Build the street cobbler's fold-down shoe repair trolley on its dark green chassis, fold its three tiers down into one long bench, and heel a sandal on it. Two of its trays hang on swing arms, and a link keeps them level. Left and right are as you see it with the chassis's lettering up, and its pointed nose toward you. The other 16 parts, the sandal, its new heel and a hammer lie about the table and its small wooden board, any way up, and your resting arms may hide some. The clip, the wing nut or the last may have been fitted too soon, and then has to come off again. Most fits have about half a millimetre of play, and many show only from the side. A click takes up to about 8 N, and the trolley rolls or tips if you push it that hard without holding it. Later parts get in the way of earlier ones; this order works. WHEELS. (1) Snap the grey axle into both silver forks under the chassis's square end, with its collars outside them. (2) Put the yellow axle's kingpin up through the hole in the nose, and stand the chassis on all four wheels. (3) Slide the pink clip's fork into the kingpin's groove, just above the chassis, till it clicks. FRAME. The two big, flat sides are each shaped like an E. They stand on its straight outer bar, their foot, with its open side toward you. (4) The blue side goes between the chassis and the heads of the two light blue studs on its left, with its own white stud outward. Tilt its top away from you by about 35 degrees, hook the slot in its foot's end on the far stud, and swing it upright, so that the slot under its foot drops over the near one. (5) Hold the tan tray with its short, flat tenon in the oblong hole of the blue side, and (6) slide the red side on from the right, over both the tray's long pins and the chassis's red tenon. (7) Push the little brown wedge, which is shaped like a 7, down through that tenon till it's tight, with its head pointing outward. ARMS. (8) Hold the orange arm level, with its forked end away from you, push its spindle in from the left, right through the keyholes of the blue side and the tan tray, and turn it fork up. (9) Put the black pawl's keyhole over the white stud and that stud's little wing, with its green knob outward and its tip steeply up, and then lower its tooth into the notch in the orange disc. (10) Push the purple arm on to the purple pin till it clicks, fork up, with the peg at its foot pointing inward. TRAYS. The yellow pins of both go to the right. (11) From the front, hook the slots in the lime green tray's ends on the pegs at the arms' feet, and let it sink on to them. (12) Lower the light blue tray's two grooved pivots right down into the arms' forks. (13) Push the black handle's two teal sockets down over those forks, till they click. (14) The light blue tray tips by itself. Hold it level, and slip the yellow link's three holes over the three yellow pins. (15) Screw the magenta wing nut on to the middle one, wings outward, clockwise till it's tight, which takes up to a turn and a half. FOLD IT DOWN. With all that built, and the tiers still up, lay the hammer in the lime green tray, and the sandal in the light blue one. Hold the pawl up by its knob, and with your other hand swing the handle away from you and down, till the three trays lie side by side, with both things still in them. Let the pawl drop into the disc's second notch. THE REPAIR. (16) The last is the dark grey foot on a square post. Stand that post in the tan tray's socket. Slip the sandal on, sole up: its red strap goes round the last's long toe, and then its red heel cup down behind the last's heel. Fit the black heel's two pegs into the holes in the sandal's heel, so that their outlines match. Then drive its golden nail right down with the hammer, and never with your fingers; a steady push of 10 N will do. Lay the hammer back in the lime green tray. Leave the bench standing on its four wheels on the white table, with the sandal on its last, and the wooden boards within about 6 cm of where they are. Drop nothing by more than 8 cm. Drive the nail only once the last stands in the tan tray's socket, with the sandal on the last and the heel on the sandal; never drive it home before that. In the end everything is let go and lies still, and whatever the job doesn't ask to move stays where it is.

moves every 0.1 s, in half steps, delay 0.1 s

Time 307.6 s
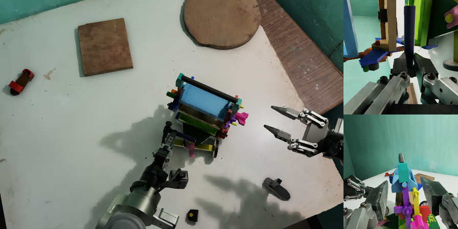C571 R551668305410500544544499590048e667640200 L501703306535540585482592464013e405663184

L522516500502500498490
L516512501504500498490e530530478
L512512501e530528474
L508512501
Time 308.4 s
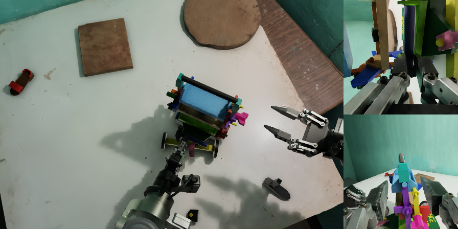C571 R551668305410500544544499590048e667640200 L508707305537536585484593468013e413672180

L496506502
L494502506
L496502504
L498502504
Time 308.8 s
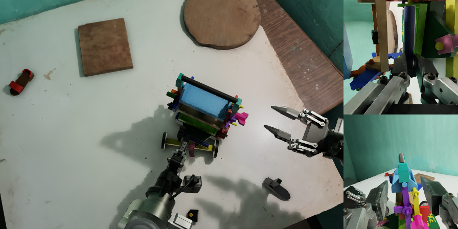C571 R551668305410500544544499590048e667640200 L509707305537536586485593468013e416674178

L498502504
L498500502
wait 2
L505502516
L512504531502502502490
L515504537
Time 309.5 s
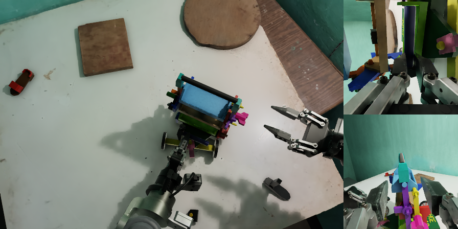C571 R551668305410500544544499590048e667640200 L509708306537536586484593468013e416674179

L515508537500502504490
L517508537
L517504539
L516506535500502502490
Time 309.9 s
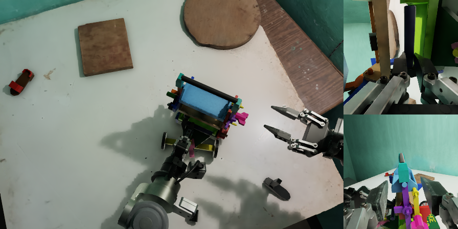C571 R551668305410500544544499590048e667640200 L512709314537536585482593469013e420680185

L512506529
L510504523
L509508515
L505512508
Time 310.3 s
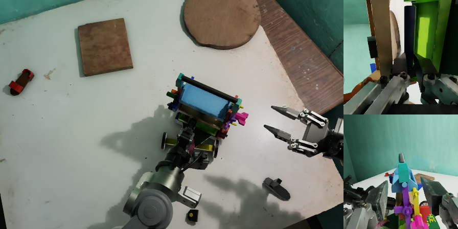C571 R551668305410500544544499590048e667640200 L514710320538537585481593469013e423684190

L506514506
L506514506
L506512506
L504514506
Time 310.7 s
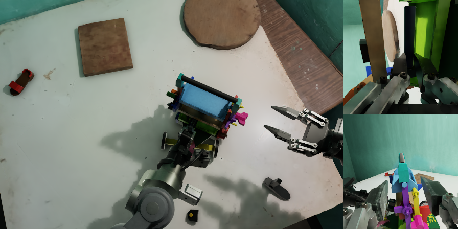C571 R551668305410500544544499590048e667640200 L515712322538537585481593469013e425685192

L504508504
hold
hold
hold
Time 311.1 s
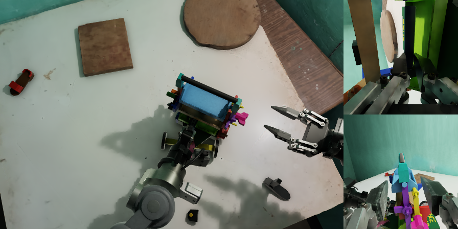C571 R551668305410500544544499590048e667640200 L515714323538537585481593469013e426686192

L500500500
hold
L498500502500500500514
L498500502500500500507
L498500500500500500506
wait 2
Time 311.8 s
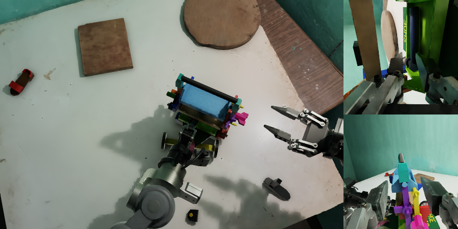C571 R551668305410500544544499590048e667640200 L516714323538536585481593469020e426686192

hold
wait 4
L495494490
L490490477
L472482464498498502500
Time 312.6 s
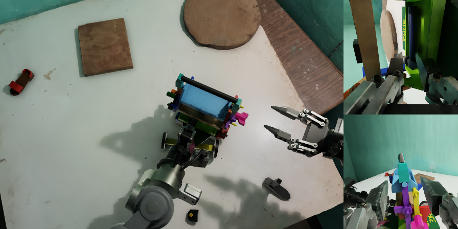C571 R551668305410500544544499590048e667640200 L515714322538537585480593469020e425685192

L457478455496498504500
L460478463498498504500
L453488489495498508525
L439496510489496511525
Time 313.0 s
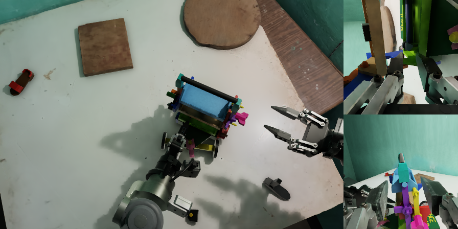C571 R551668305410500544544499590048e667640200 L507710314536540584478591466023e417678186

L426494521489494513519
L455490517495498508506
L453492515495498508500
L439498516491496511500
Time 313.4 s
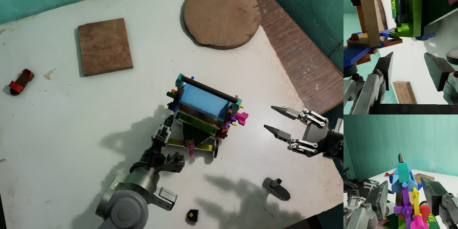C571 R551668305410500544544499590048e667640200 L495710317531548582473587459044e411672188

L426494521491494513500
L455494515495498508500
L453494517495498510500
L439500516491496511500
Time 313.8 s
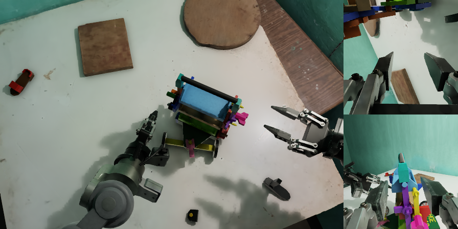C571 R551668305410500544544499590048e667640200 L484710319525555580468582453044e407667190

L424496523491494513500
L449498517493496510500
L449496517493496510500
L439500516489496511500
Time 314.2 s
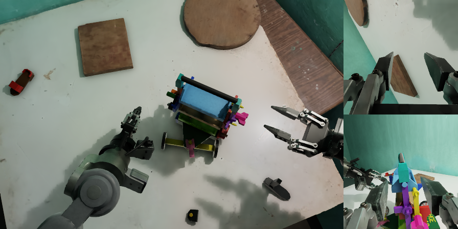C571 R551668305410500544544499590048e667640200 L473710322519561577464577448044e403662193

L424496523491494513500
L449496517495496508500
L449498515493496510500
L437500516489496511500
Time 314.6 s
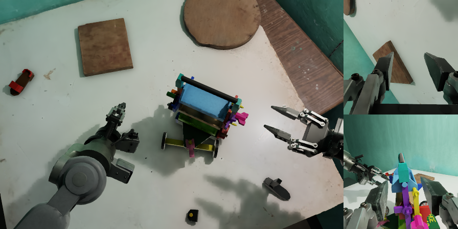C571 R551668305410500544544499590048e667640200 L461711324512568573459570441044e400657196

L424496525491496513500
L449496517495496510500
L449498515493496510500
L437500516489496511500
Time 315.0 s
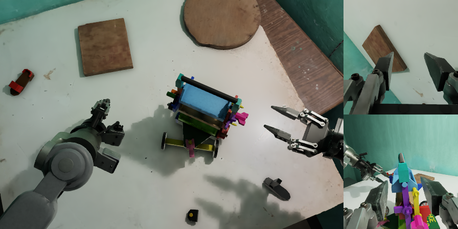C571 R551668305410500544544499590048e667640200 L450710327506572569456564437044e398653199

L420498523489494513500
L449500515493496508500
L451500515493496508500
L439502514489496511500
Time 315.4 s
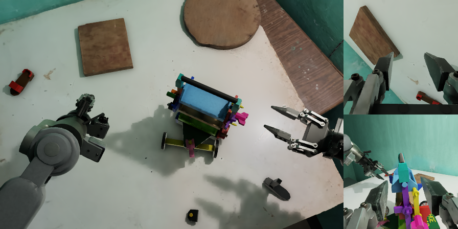C571 R551668305410500544544499590048e667640200 L438710330499577564453556431044e396650203

L422498521489494513500
L449498515493496508500
L451500515493496508500
L439502514489496511500
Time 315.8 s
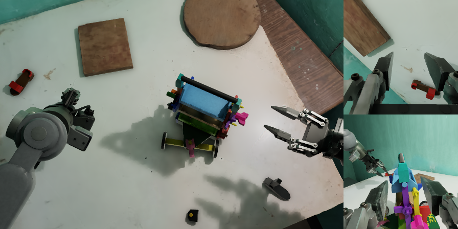C571 R551668305410500544544499590048e667640200 L426710333491581558451548427044e396649207

L424500521489494513500
L451500515495496508500
L451500513493496508500
L437502514489496511500
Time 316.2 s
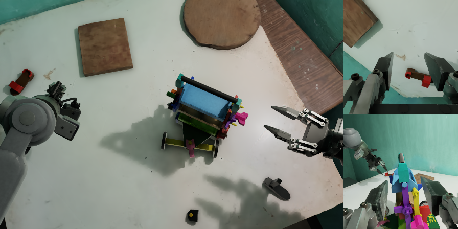C571 R551668305410500544544499590048e667640200 L415710335484583553450539423044e396649211

L422498523489494513500
L451500515493494508500
L453500513493494508500
L439502514491496511500
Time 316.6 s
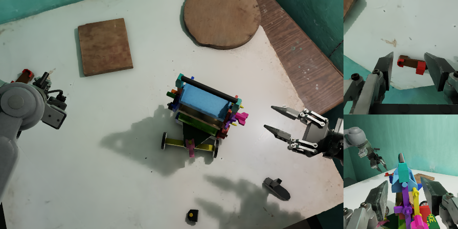C571 R551668305410500544544499590048e667640200 L404710338477585547450531420044e397650216

L429500517489496513500
L451500513491496507500
L463500511496496506500e500488522
L461502509495496508500e499484520
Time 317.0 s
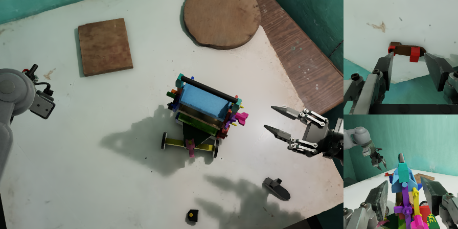C571 R551668305410500544544499590048e667640200 L392710341470586541449522417044e399651222

L461500507493496508500
L469500508496498506500
L477500508498498504500
L482502505
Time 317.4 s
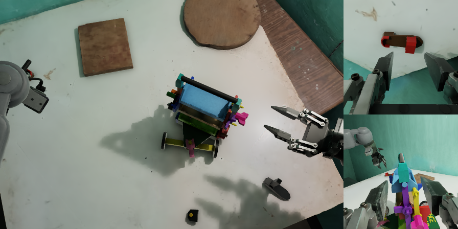C571 R551668305410500544544499590048e667640200 L385710342465586538450517415044e399650225

L484502505496498502500
L484500503e497486512
L486500505498500504500e495482510
L482498503
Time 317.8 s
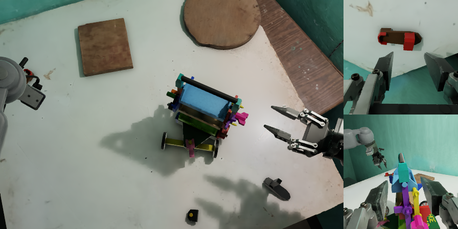C571 R551668305410500544544499590048e667640200 L383710343465586536450515415044e400649227

L490500503
L494500502
hold
hold
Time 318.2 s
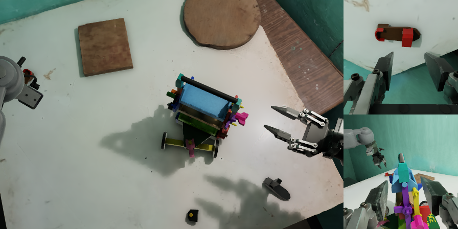C571 R551668305410500544544499590048e667640200 L380710343463586535450514414044e400648228

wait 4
L502502504492498505500
L502502506485498511500
L507502509492498505500
hold
hold
